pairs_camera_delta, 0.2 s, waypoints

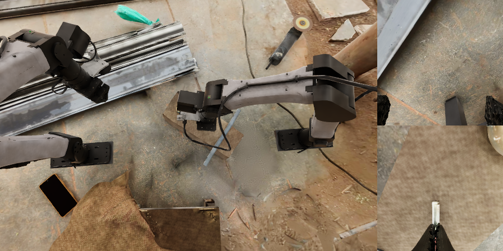R 61 -12 725, -3 25 97, 7 -97 25, 4. L -321 -111 644, -2 25 97, 87 48 -10, 83. Camera 828, 4 -24 -97

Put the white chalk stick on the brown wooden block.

R: position x=+1 y=+0 z=+3 rotation rx=+0.4 ry=+0.2 rz=+0.0 grip=-4 | L: position x=+0 y=+0 z=+0 grip=+1
